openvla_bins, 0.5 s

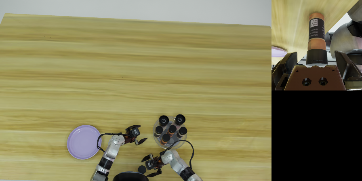R 50 397 1053, -69 52 50, 33 85 -42, 66. L 36 225 1098, 79 -15 60, -45 -80 39, 65. Camera 1218, 2 -44 -90

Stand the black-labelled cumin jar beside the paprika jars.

118 132 129 128 128 128 211 128 128 128 128 128 128 212
